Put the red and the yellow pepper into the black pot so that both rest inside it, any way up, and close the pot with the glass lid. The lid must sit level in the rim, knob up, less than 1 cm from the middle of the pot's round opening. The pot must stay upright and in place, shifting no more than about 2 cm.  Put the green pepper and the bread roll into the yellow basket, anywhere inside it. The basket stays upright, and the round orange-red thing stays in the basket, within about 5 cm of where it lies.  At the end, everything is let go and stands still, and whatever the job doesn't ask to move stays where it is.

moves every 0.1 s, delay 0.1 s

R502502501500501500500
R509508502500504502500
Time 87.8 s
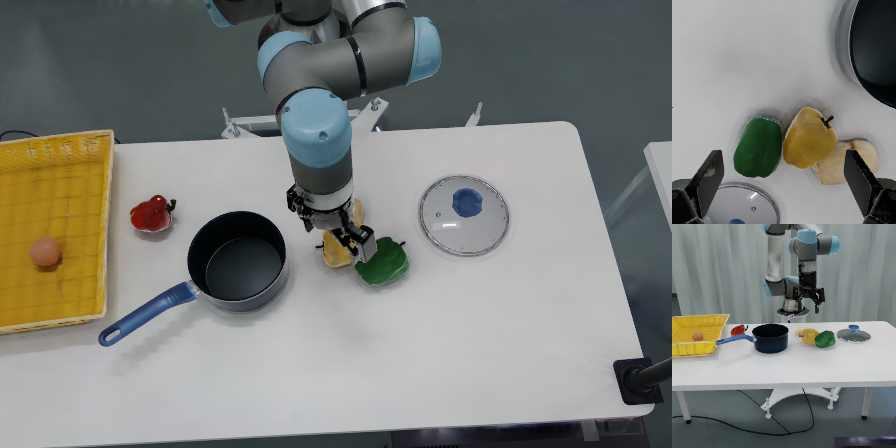C563 R495705343504600497577495437088

R519516504500508503500
R530526507500512505500
R540535511500516507500
R547541515499520509500
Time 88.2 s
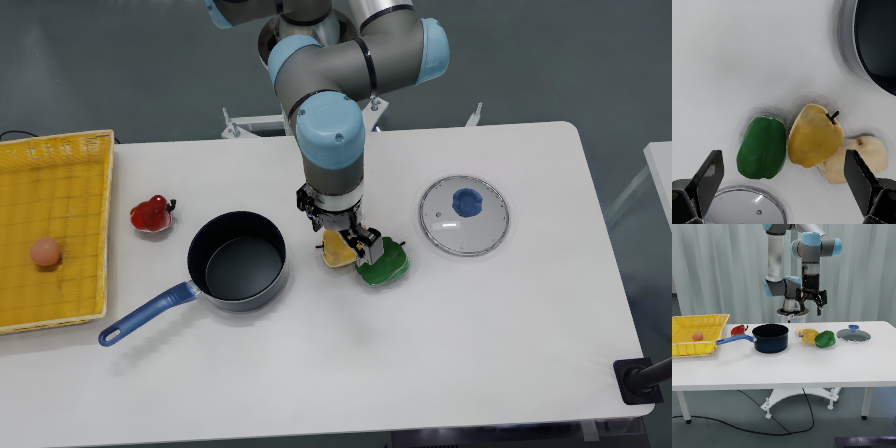C563 R499708344502600497574497432088

R552545519498522510500
R553546521497523510500
R551545522495522510500
R546541522495521509500
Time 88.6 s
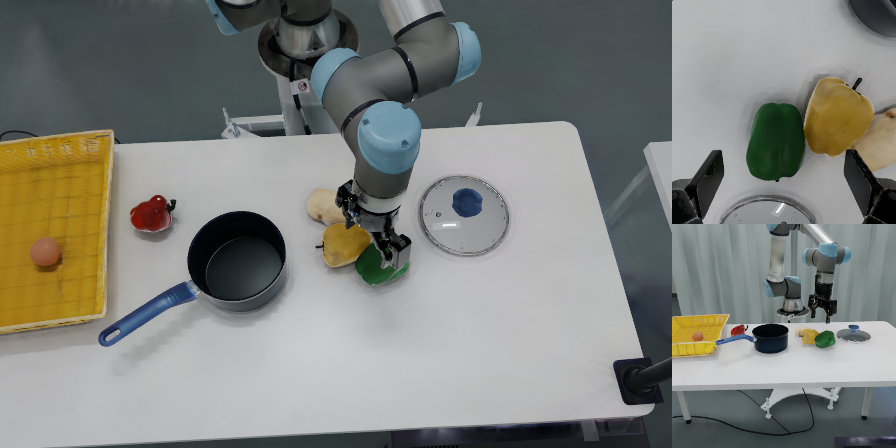C563 R510719348493600496561501420088

R539534520495517507500
R529525516495513505500
R519517510497509504500
R511510506498505502500
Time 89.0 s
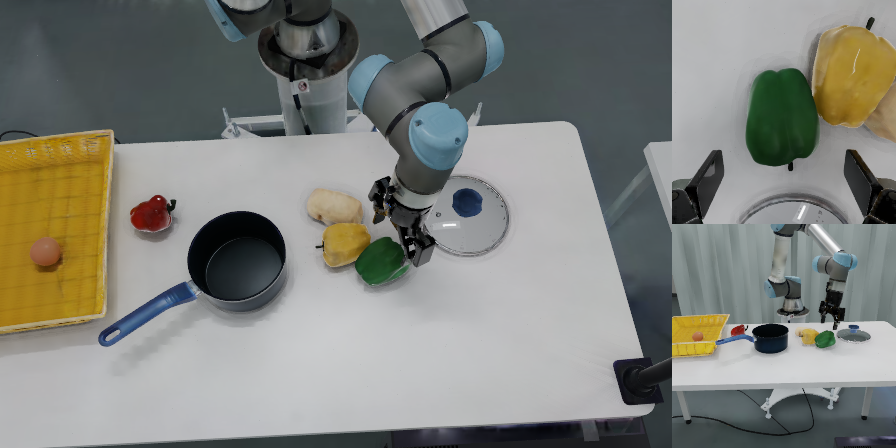C563 R520727353486599493548501412088

R506505503499503501500
R503503502
R502501501
hold
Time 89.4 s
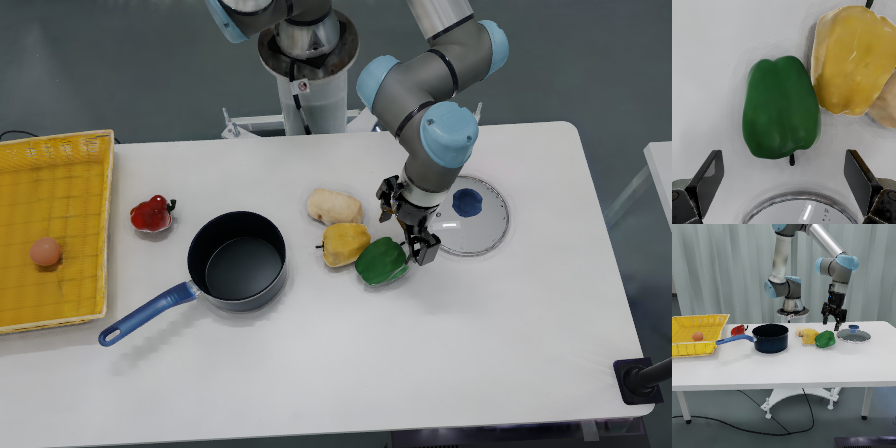C563 R522729354485599492545500411088

hold
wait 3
R499506498500503500500
R498511496500507500500
R498512495500508500500
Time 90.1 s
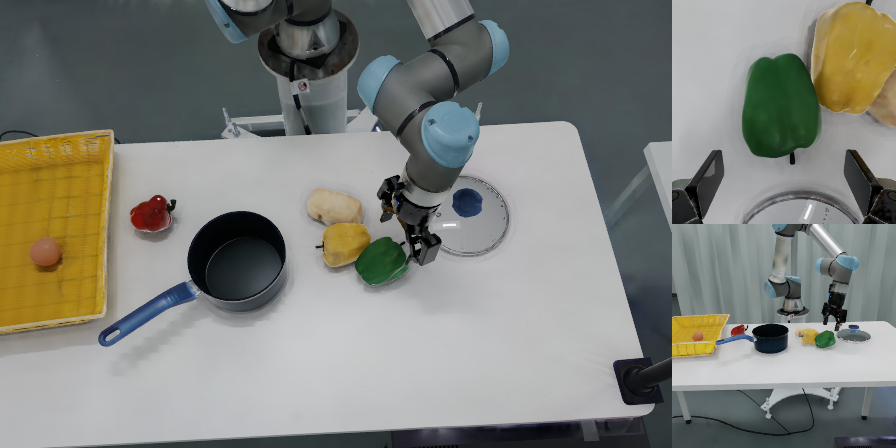C563 R522729354484598492544500410088

R497515495500507500500
R496517496500505500500
R496520497
R496522497
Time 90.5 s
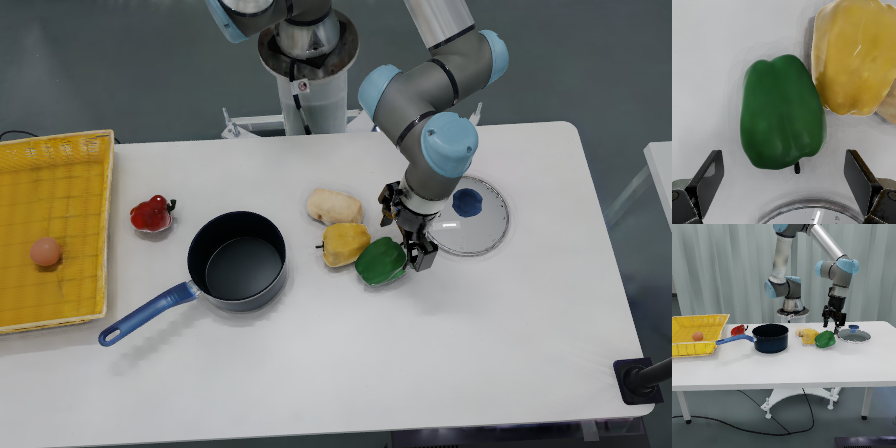C563 R522733353484598493539500408088

R495523498
R495524498
R495524498
R496519499
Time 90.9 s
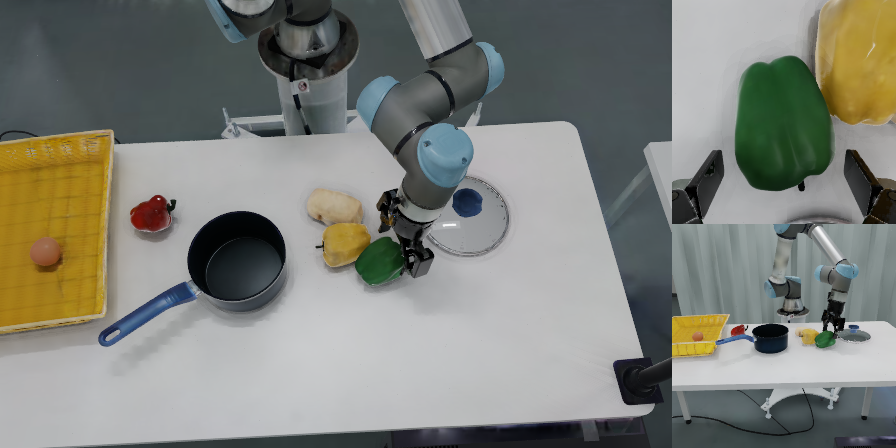C563 R521738353484598493538500408088

R496517499
R496515499
R497511499500500500460
R497508499500500500460
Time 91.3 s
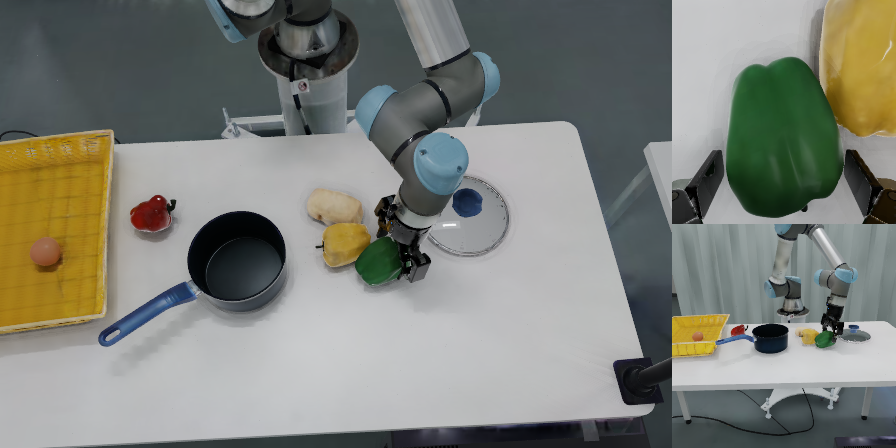C563 R520743353484598494538500408088

R498504500500500500460
R498502500
R498501500500500500460
R498501500500500500460
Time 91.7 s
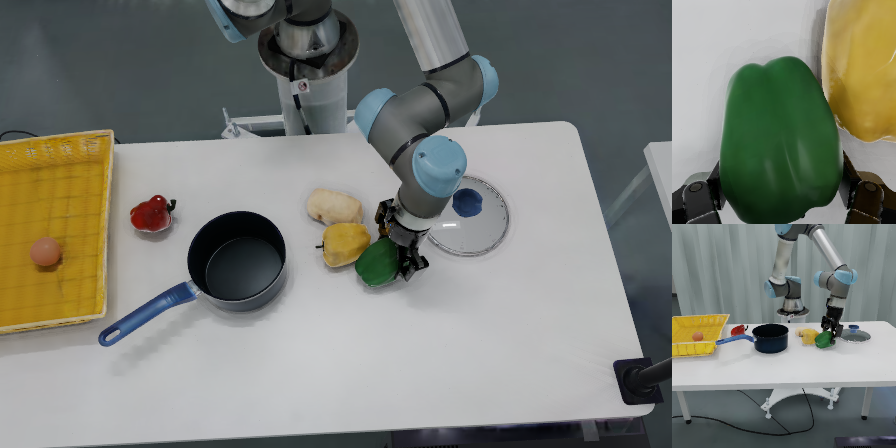C563 R520744352484598493538500408072

R498501500500500500460
R498501500500500500460
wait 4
R499489501
R501477501
R495459503
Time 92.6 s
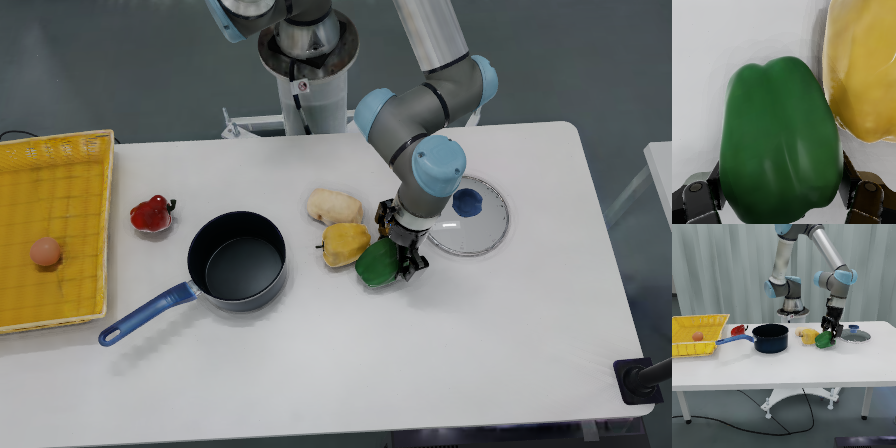C563 R520744352484598493538500408072

R491442503
R474437506
R458436508
R445438510500499500490
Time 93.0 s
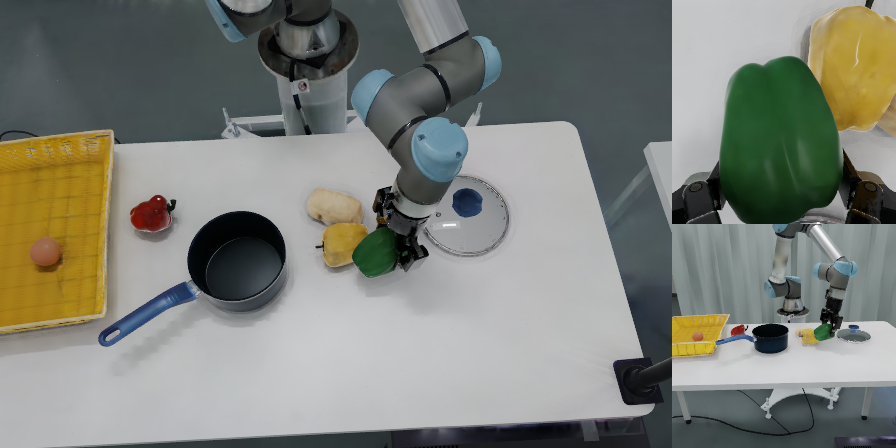C563 R518733353484598494538500408072

R437439511
R440447511
R446454510
R461468508
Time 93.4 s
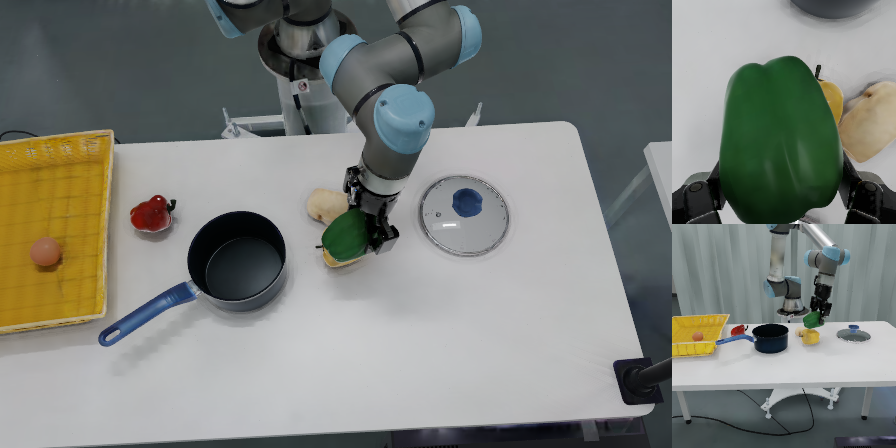C563 R504719355484598493539500408072

R475479505
R486488503
R492493502
R496496501
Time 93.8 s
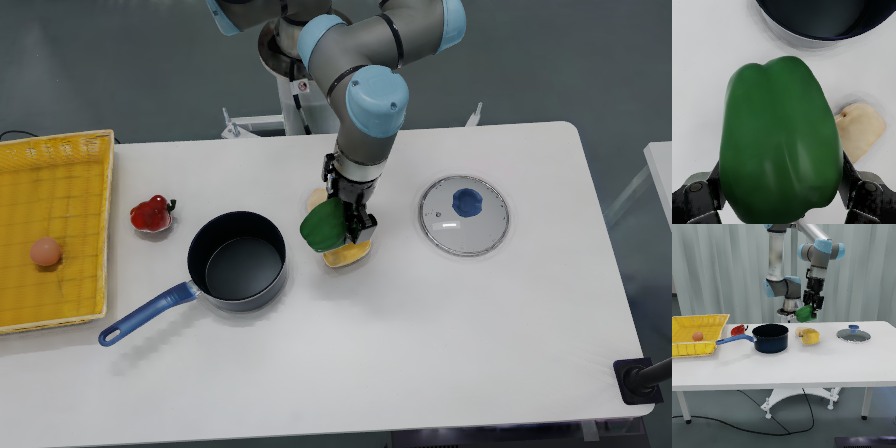C563 R497713356484598493539500408072

R497497500
R498498500
hold
hold
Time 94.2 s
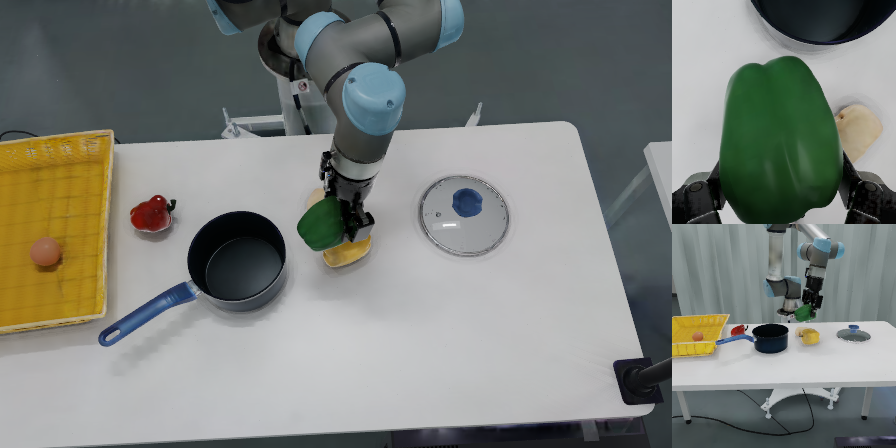C563 R496712357484598493539500408072

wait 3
R495500498500501500490
R477501492500506500490
R448503486500512500490
R413506480500520500490
R377508478500528500490
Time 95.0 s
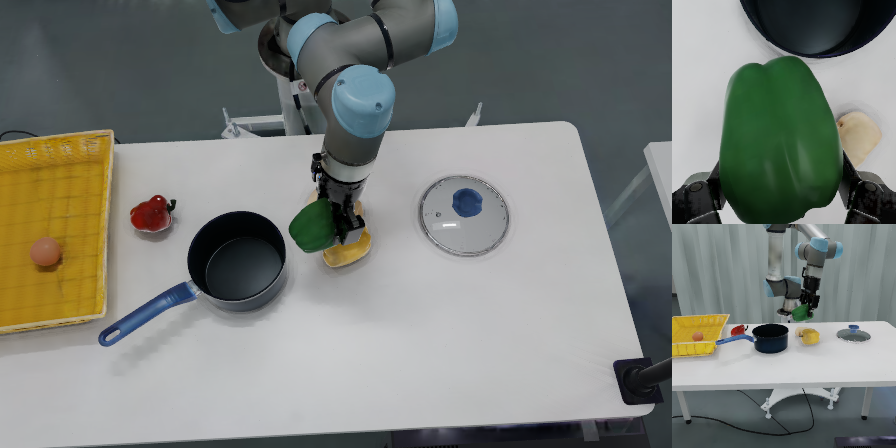C563 R491712355484598494535500406072

R395507483500524500490
R370509488500529500490
R347511497500534500490
R373510501500528500490
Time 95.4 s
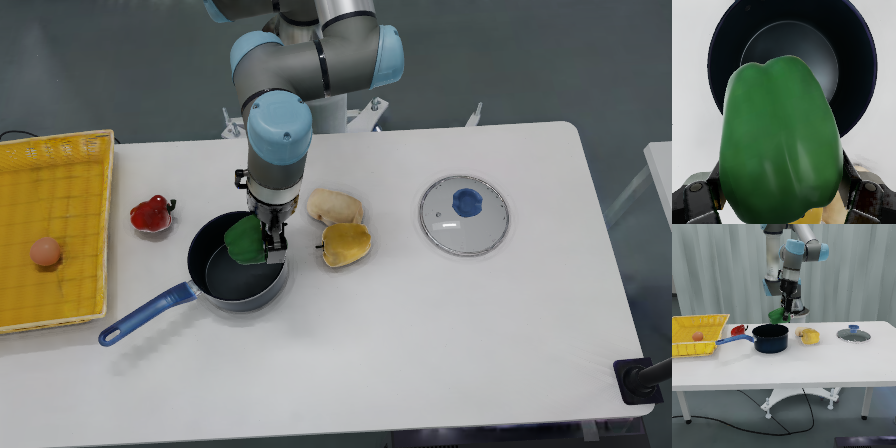C563 R463713349483598497514500401072

R349512513501533500490
R387509514501524500490
R363512527501529500490
R396509524500522500490
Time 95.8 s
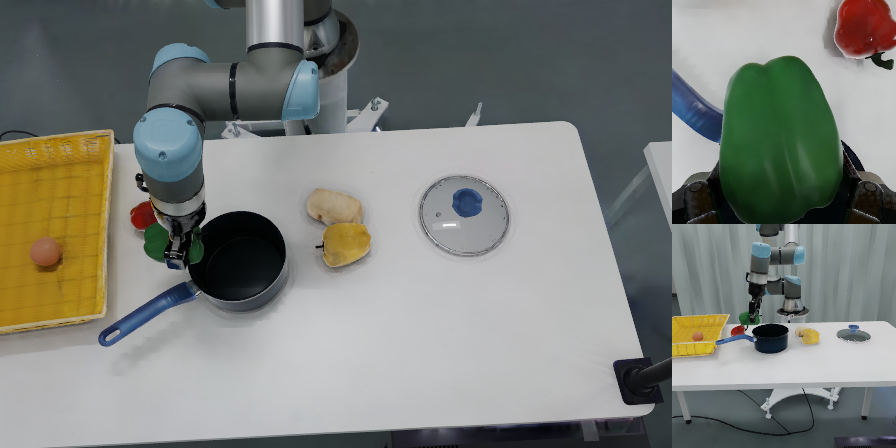C563 R430715349482598502489500401072

R372512539500528500490
R403510532500521500490
R383512547500526500490
R373513560500528500490
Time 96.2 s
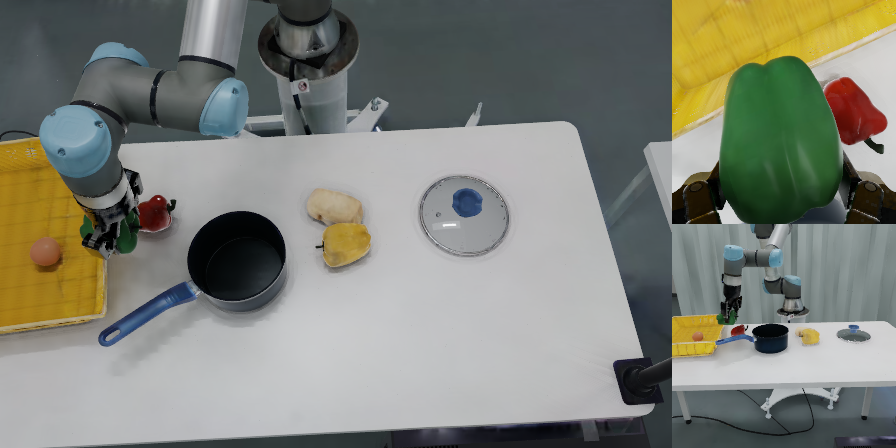C563 R402718355483598505469500405072

R398511551500523500490
R398512558500523499490
R411511556500521499490
R428509548500517499490
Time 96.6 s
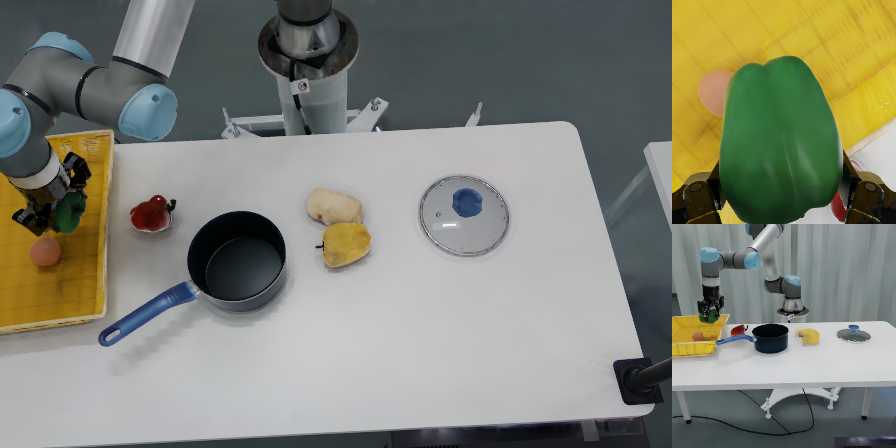C563 R375720367484598509450500413072

R450507535500512500490
R470505522501508500490
R484504512501504500490
R492503506
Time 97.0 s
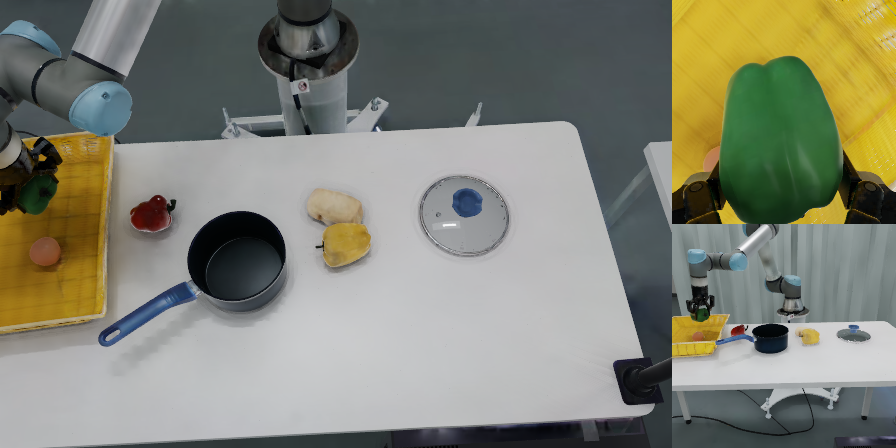C563 R361721376486598510440500420072

R496503503
R499502502
R500502501
hold
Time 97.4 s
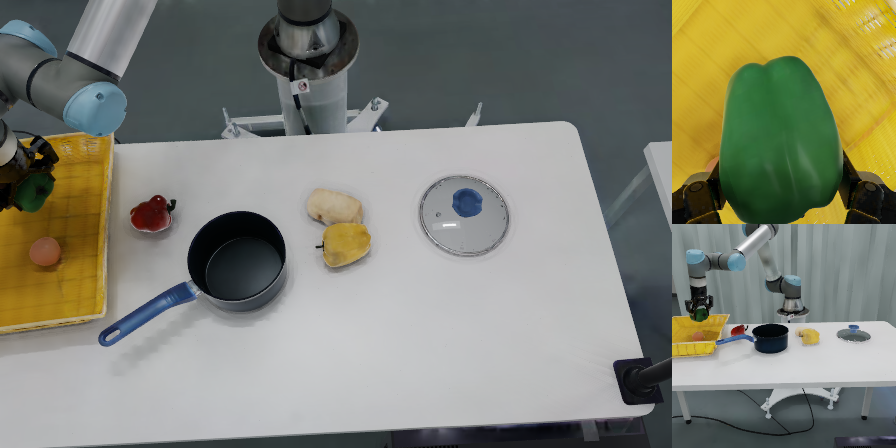C563 R359722377486598511439500421072

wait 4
R501506500
R500512500
R500518499
R500521499
R500523499
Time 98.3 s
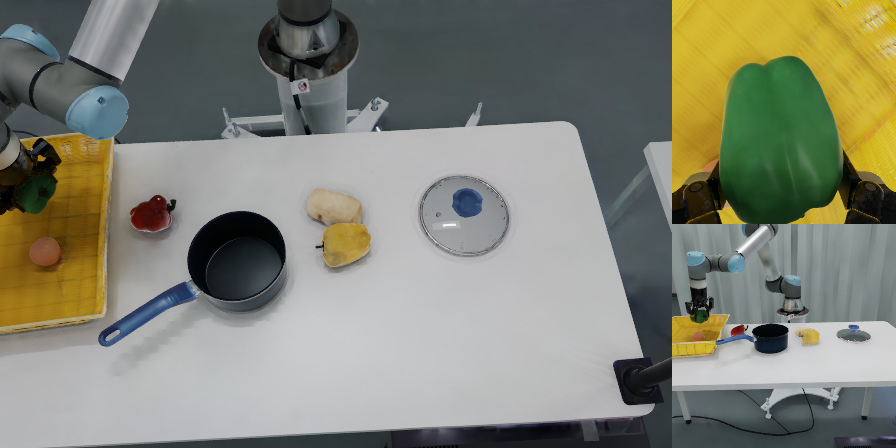C563 R359724377486598511439500421072

R500522499
R500523500
R500523500
R500524500
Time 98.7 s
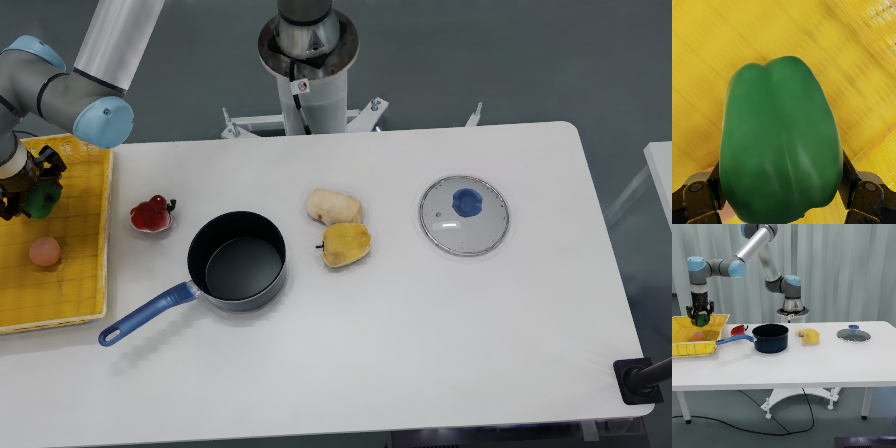C563 R359730377486598511439500421072

R500524500
R500525500
R500523499
R500520499
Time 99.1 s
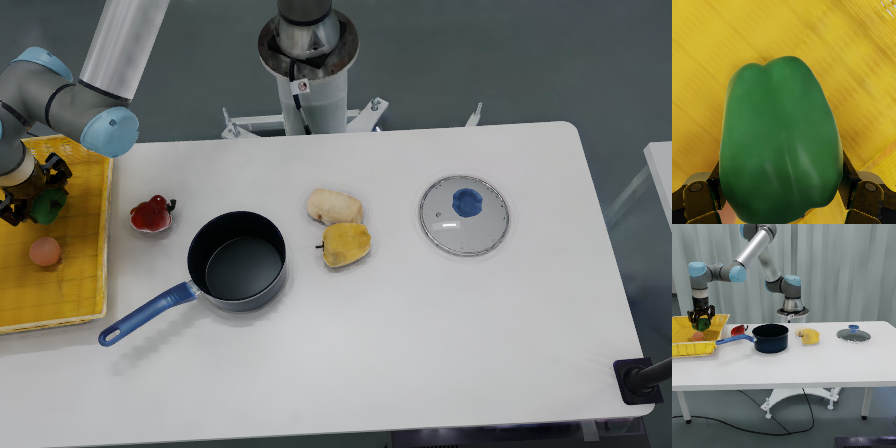C563 R359735377486598511439500421072

R500516499
R500511500499500500517
R500507500499500500517
R500504500499500500517
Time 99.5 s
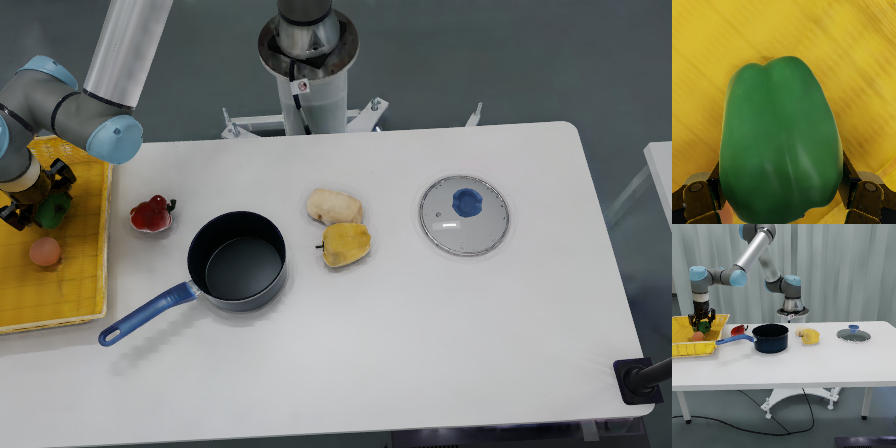C563 R359740377486598511439500421072

R500502500500500500517
R500501500500500500515
hold
hold
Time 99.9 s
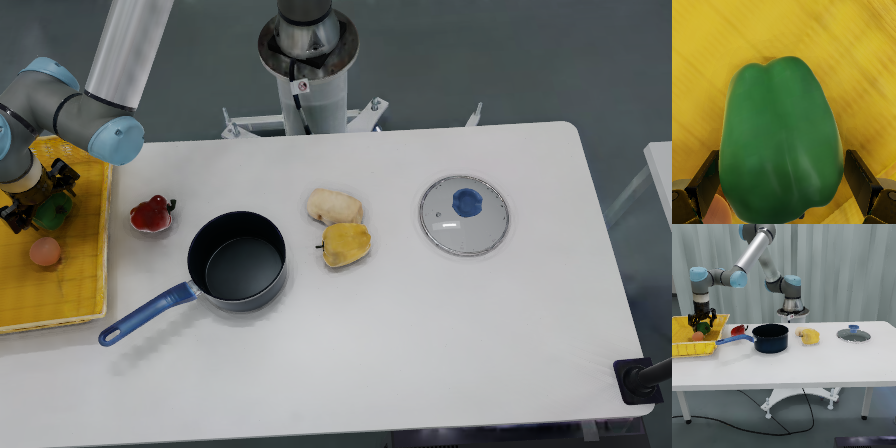C563 R359740377486598511439500421088

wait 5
R500486500
R500474500
R508455500500503500500
R517439499500506500500
R527440499500509500500
R534445498499510500500
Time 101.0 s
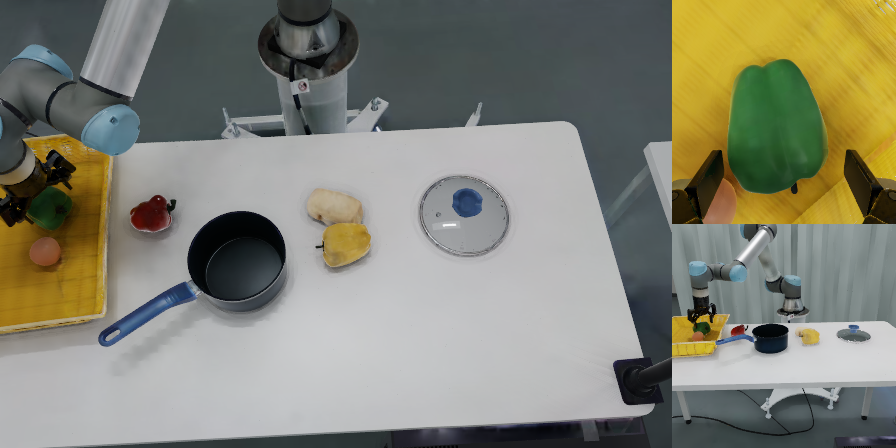C563 R361732378487598512437501422088

R529461499499508500500
R521474499499506500500
R513486500500503500500
R507493500
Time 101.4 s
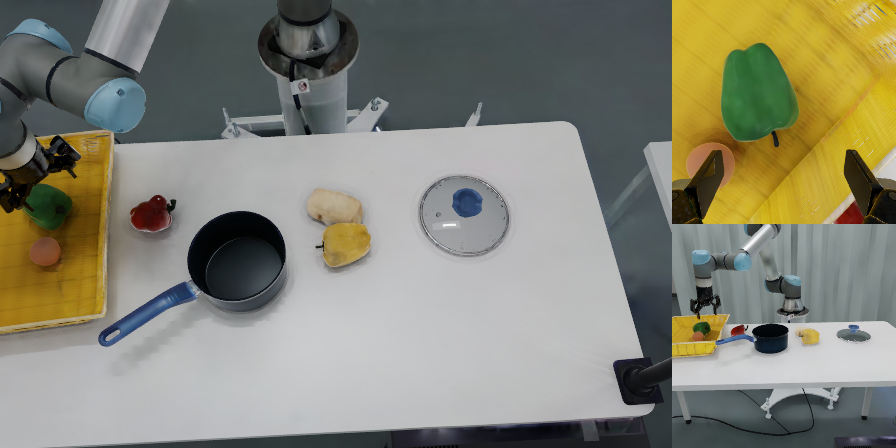C563 R367722378487598512432500427088

R504496499
R502497499
R501498499
hold
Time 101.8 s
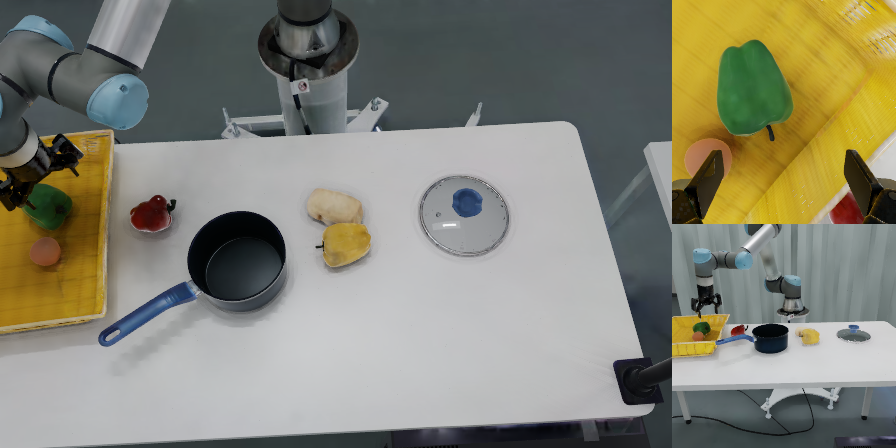C563 R368721378488598513431501427088

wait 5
R508500496
R533500484498498500500
R572500469497495499500
R617501456495492498500
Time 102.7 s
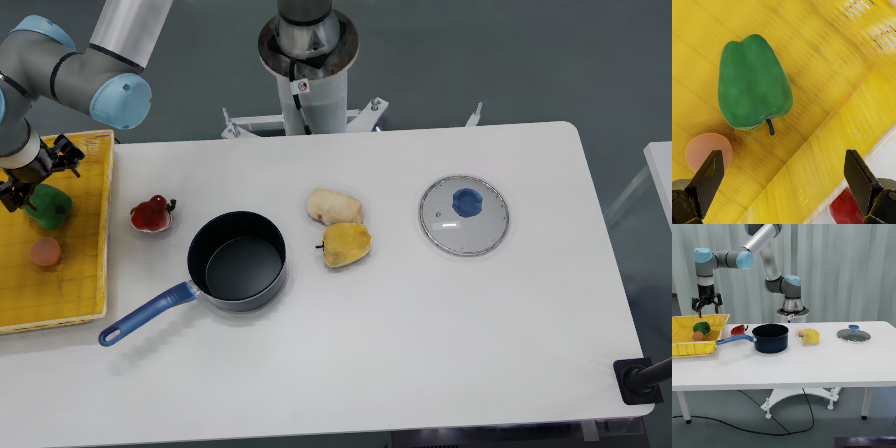C563 R371720376487598512432500427088

R604501462496493498500
R636502462495490497500
R605502474497493497500
R638503478496490496500
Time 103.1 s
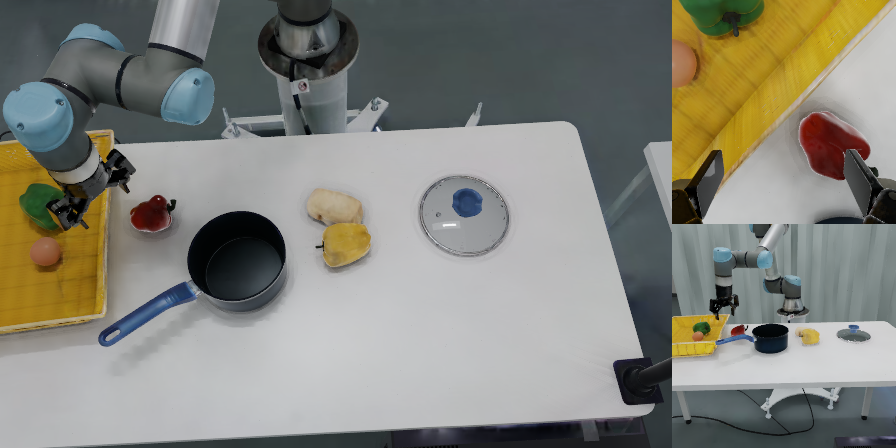C563 R398720367488599507437498423088

R607503486497492497500
R640505494497490496500
R608504499498492496500
R636506510497490495500
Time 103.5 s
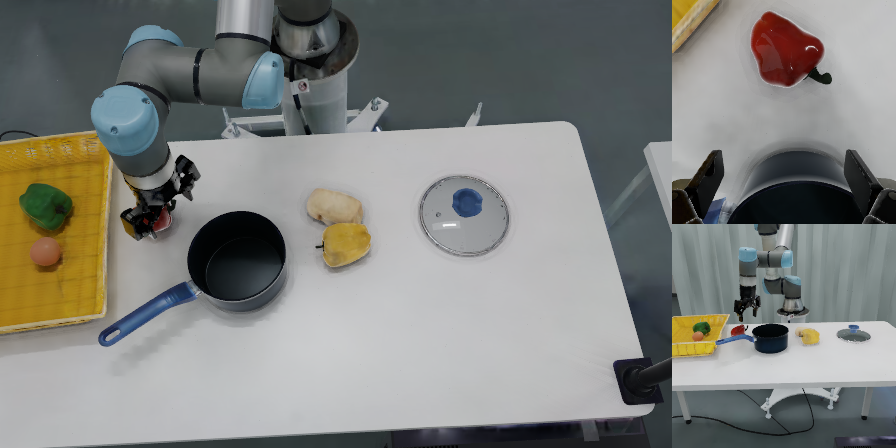C563 R427721363491599504443498418088

R604505511498492496500
R625507523498490495500
R634509536498489494500
R608508532499491495500
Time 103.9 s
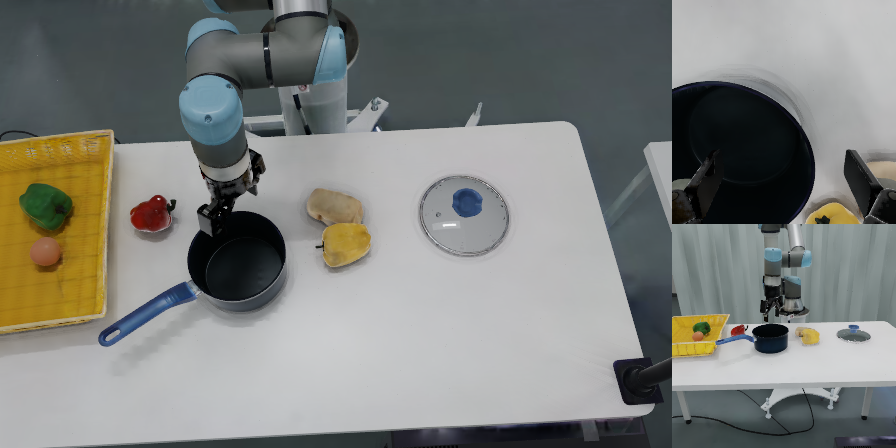C563 R456722366494600501449498414088

R606509540499491495500
R591509541500492496500
R573508537500493497500
R551506528500495498500
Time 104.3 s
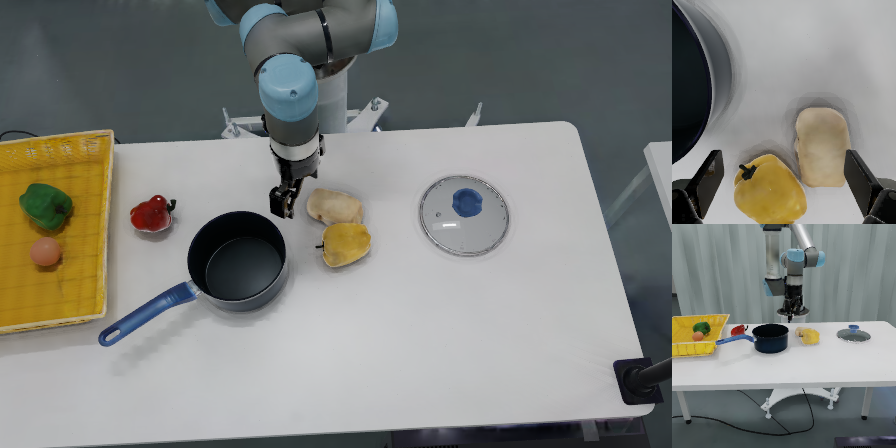C563 R482724376498600500456499410088

R531504518500497498500
R516503511
R508502506
R503501503
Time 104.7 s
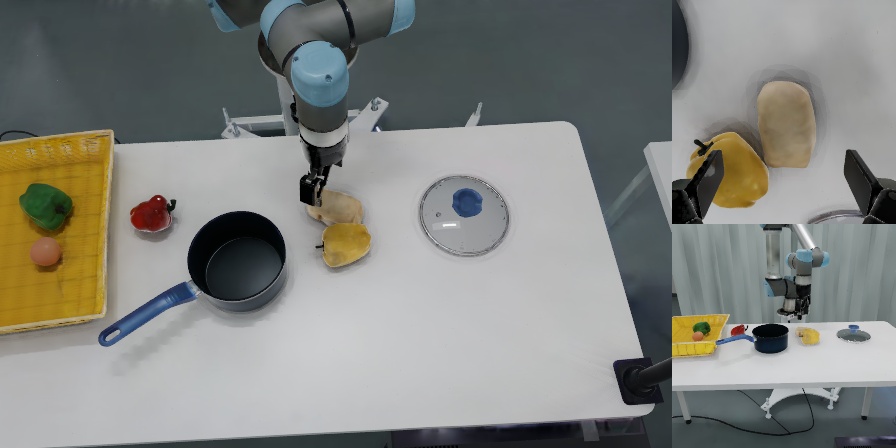C563 R491725381500600499459499409088

R502501502
hold
hold
hold
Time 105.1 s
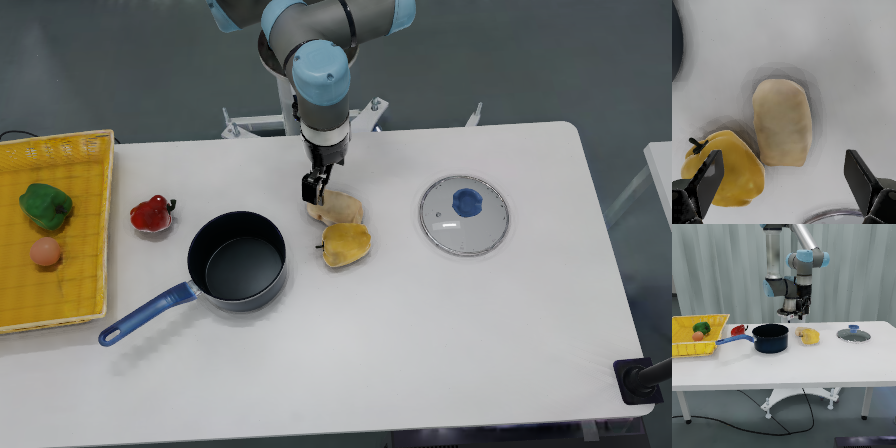C563 R492725382500600500459500409088

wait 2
R499506500
R499512500
R499518500
R499522500
R499524500
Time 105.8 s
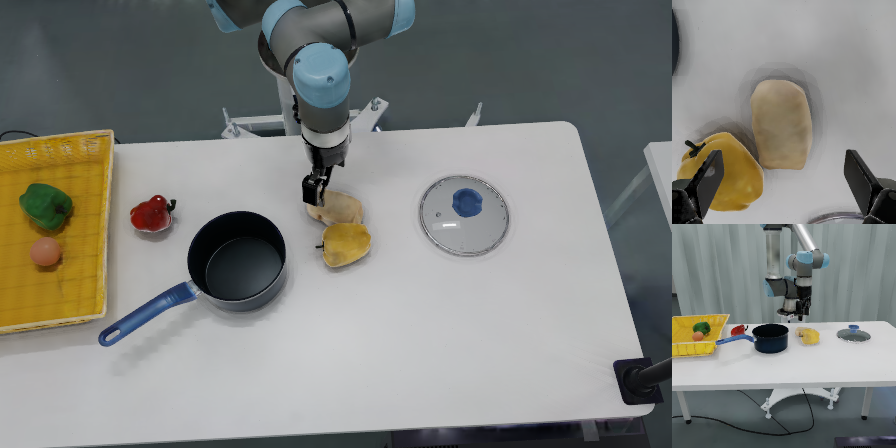C563 R492727382500600500459500409088

R499525500
R499524500
R499524500
R499524500
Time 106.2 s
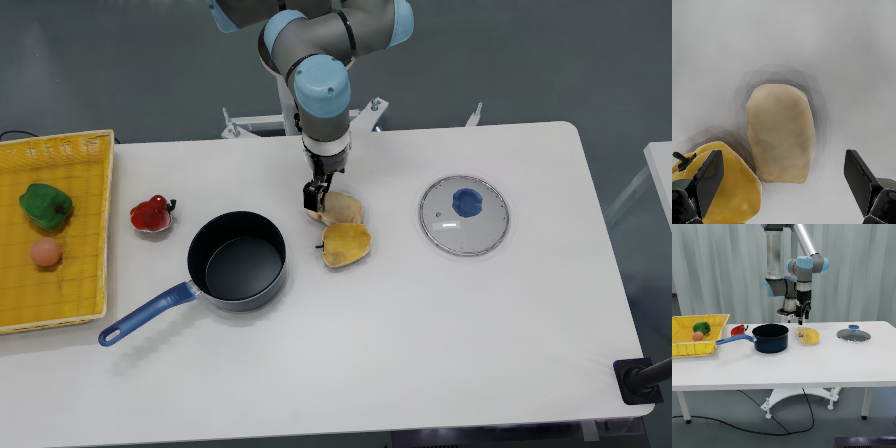C563 R492733382500600500459500409088

R499525500
R499525500
R499526500
R499526500
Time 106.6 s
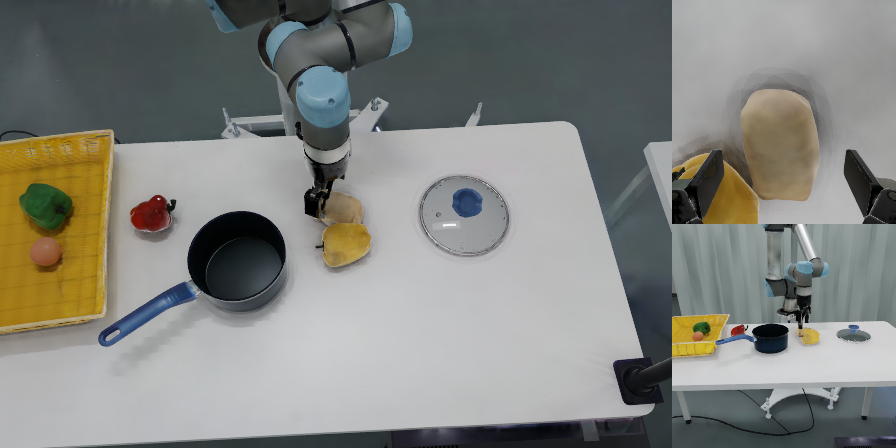C563 R492738382500600500459500409088

R499525500
R498522500
R498520500
R498515500501500501460
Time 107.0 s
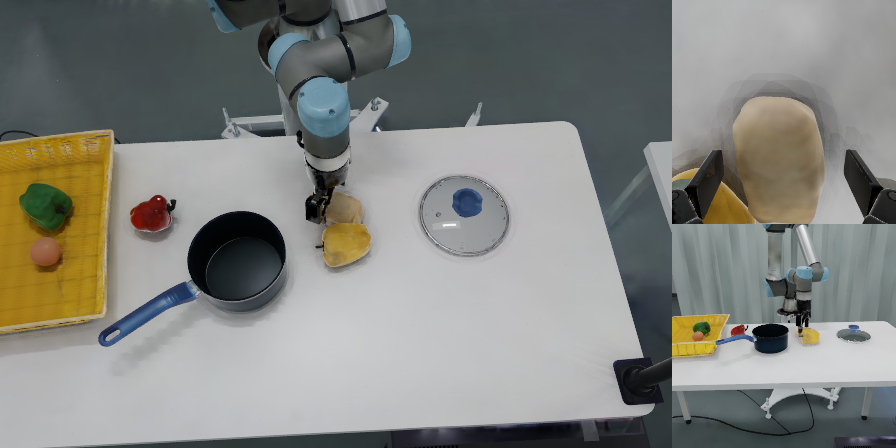C563 R492744382500600500459500409088

R499510500501500501460
R499506500501500501460
R499504500
R499502500500500500460
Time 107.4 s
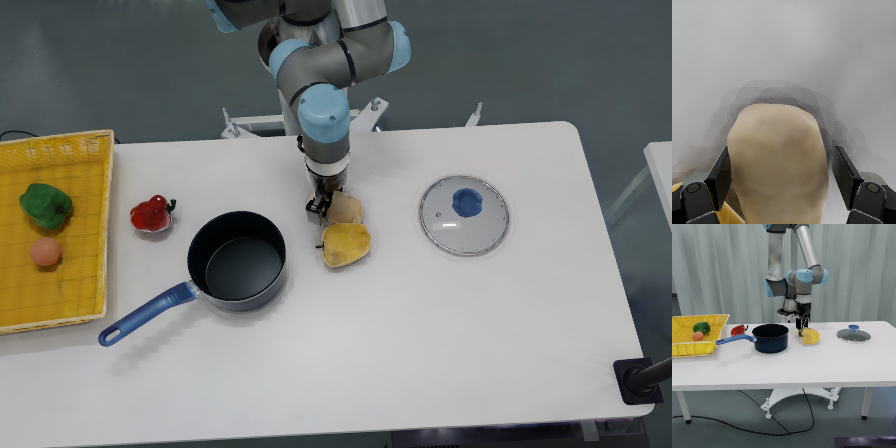C563 R492747382500600500459500409068

R500501499500500500460
R500501499500500500460
R500500500500500500460
hold
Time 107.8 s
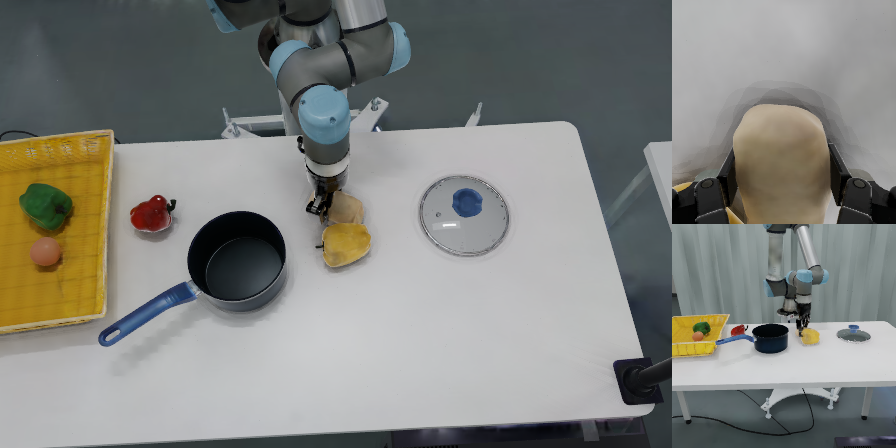C563 R492747382500600500459500409063

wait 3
R500488500
R500476500
R493458498500502500490
R487444497500504500490
R470439493500509500490
R456438491500514500490
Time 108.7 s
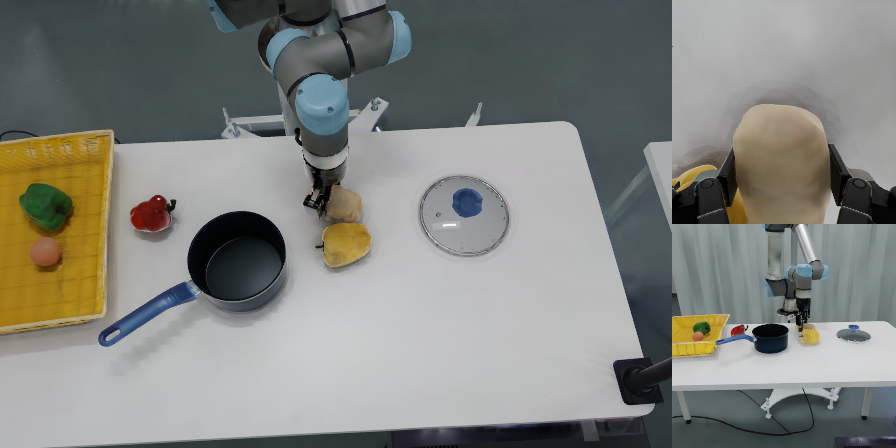C563 R491739382500600500458500409063

R444439489500518500490
R437441487500520500490
R441448488499519500490
R447455489499517500490
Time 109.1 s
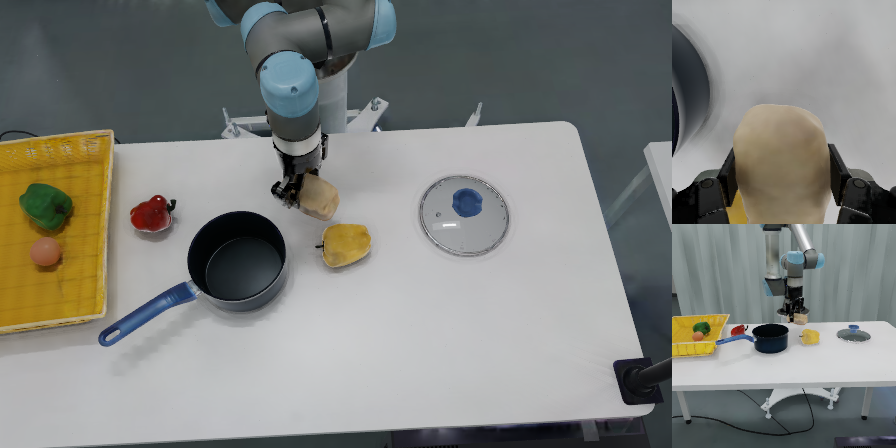C563 R479724378500600501447500416063

R462468493500512500490
R476479496500508500490
R487488498500504500490
R493494499
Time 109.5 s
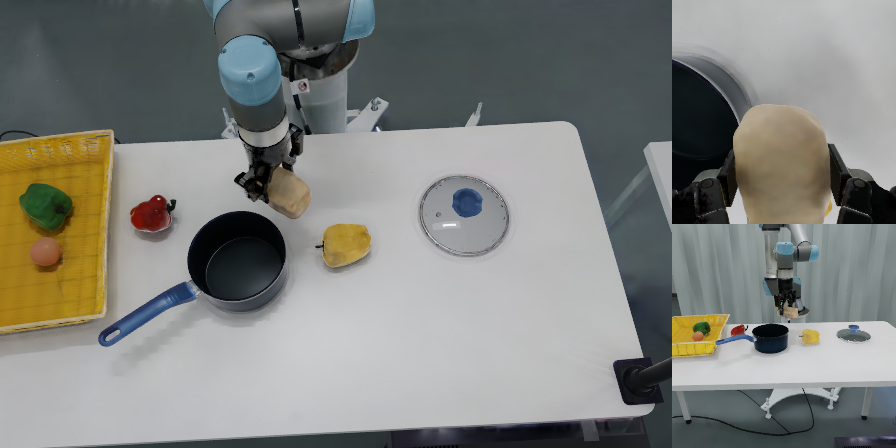C563 R469716376500600500437500422063

R497497500
R498498500
hold
hold
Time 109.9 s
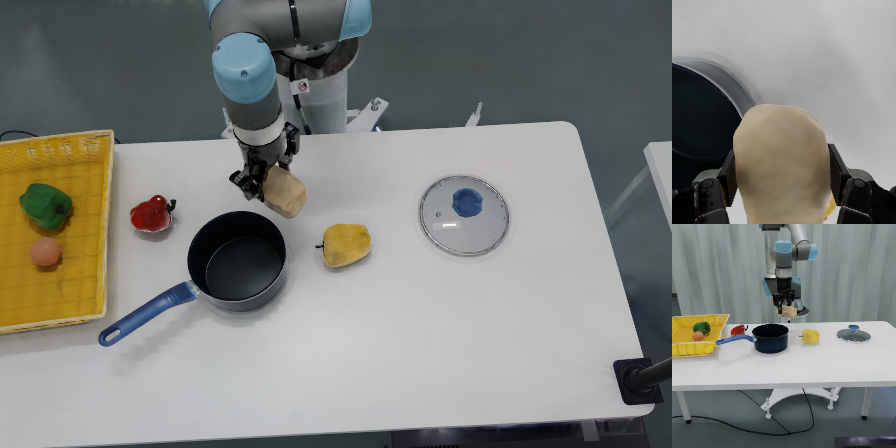C563 R468715376500600500436500423063

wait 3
R498500497500501500490
R490498488500504500490
R477495474500510500490
R459493459500516500490
R439491444500522500490
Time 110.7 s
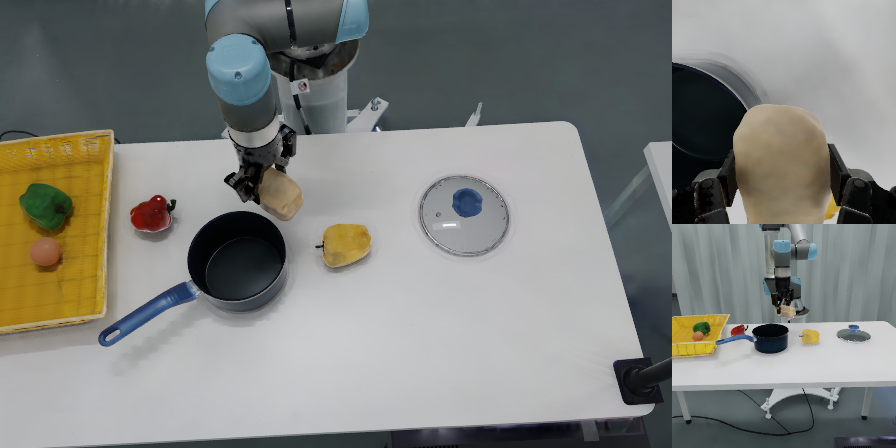C563 R465714373500600500434500425063

R417490433500528500490
R394492427500533500490
R412495443501527500490
R395499444501530500490
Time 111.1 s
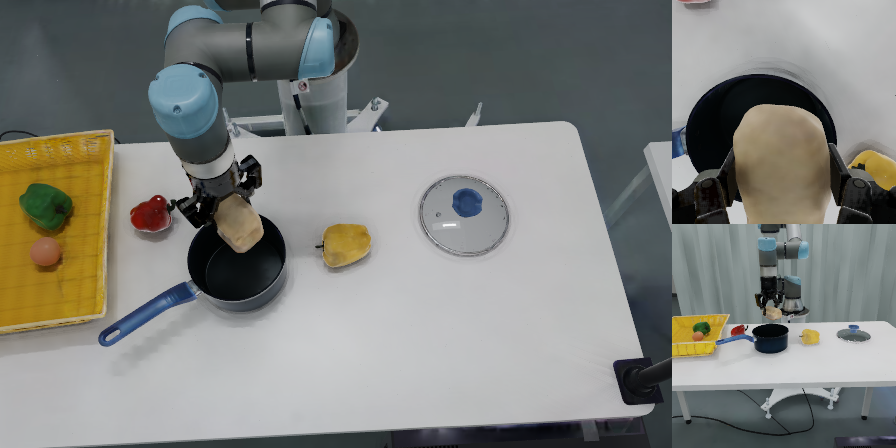C563 R448711357500600500420499441063

R377504449501532500490
R399505461500526500490
R378509465500530500490
R362514473500532500490
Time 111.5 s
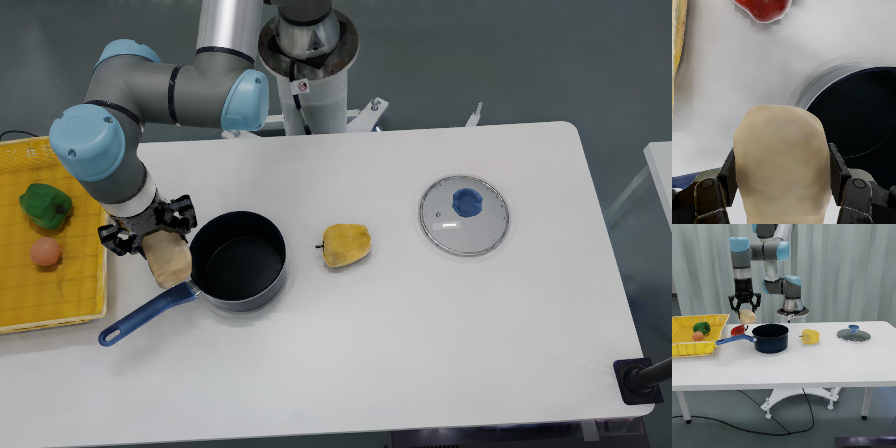C563 R423711344500600500407500462063

R387513481500526499490
R371518489500529499490
R363522500500530499490
R390519503500524500490
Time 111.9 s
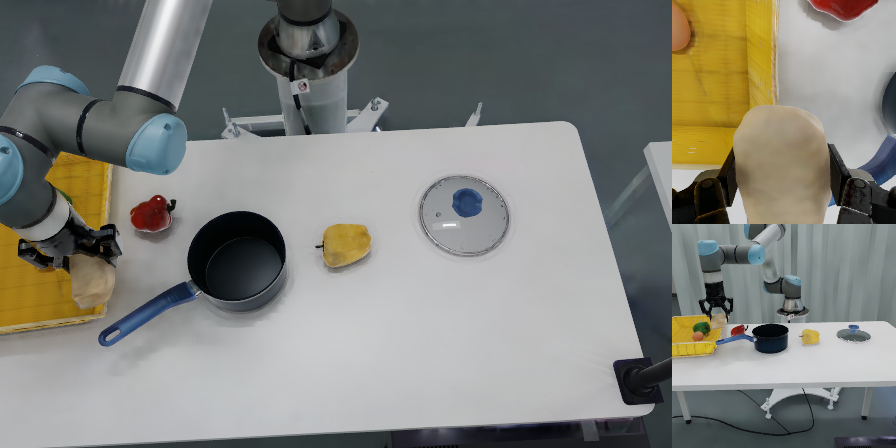C563 R393713337500600500401500485063

R383522512500525500490
R385524519501525500490
R386525525501524500490
R398524527501522500490
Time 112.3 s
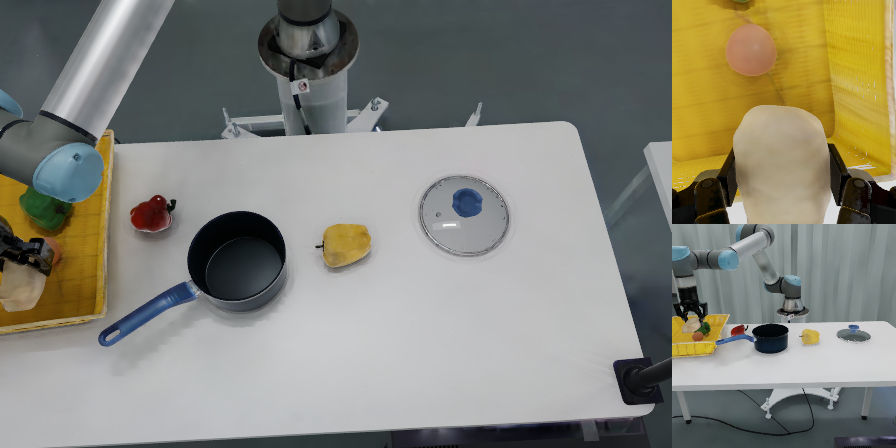C563 R365718338500600500400500507063

R421520524500517500490
R448515517500512500490
R470510511500507500490
R485507506500504499490
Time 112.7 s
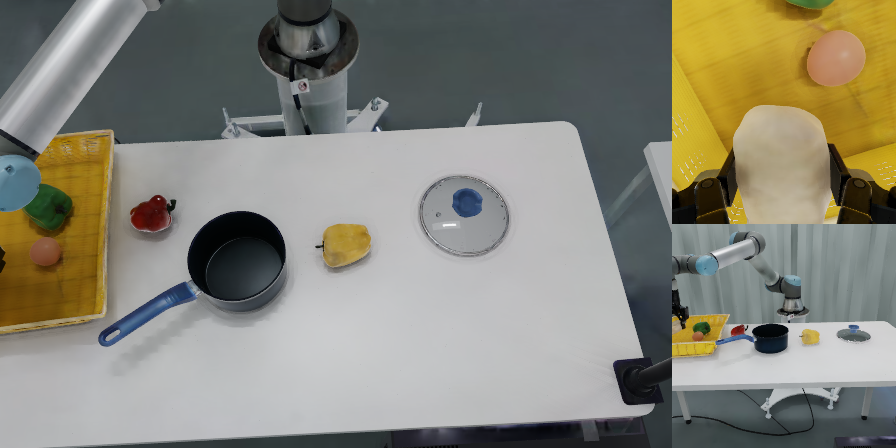C563 R344722343500600500402500522063

R493505503
R497504502
R499503501
R500503500
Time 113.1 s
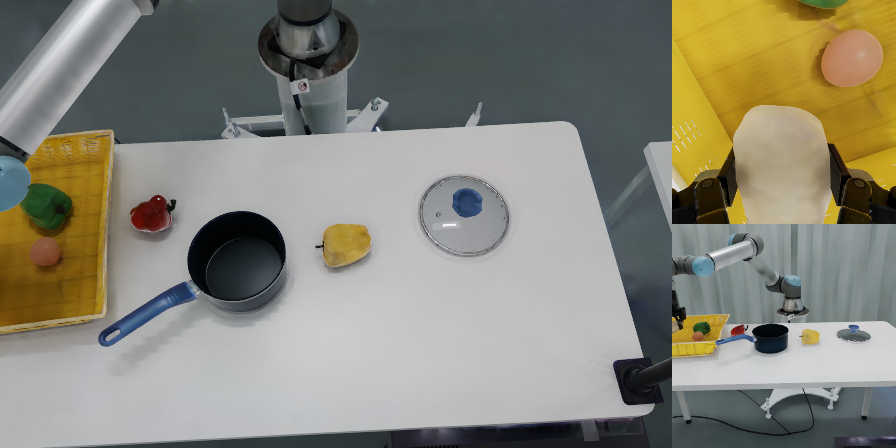C563 R341723344500600500403500524063

R500502500
hold
hold
hold
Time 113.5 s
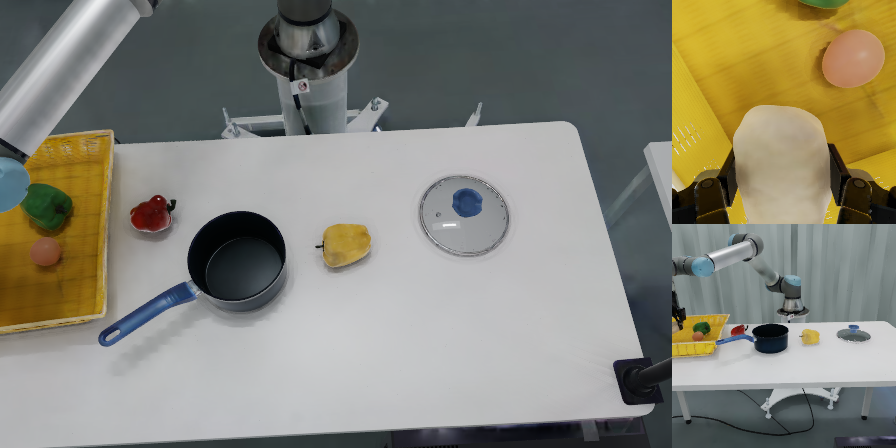C563 R341724344500600500403500524063

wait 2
R500505500
R500511500
R500517500
R500522500
R500524500
R500524500
